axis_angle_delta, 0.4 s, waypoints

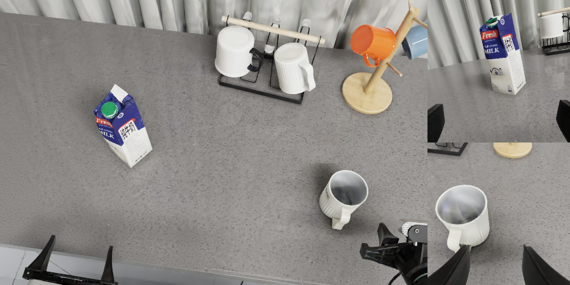R 254 -281 159, 81 3 -59, 2 -100 -3, 45. L 180 289 119, 100 -3 -1, -3 -98 -17, 100. Camera 12 40 866, 49 3 -87, 9 -100 2

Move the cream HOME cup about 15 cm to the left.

right position: 6.4 1.9 -1.3; rotation: -0.11 0.97 0.22 21.8; gripper: 4.4
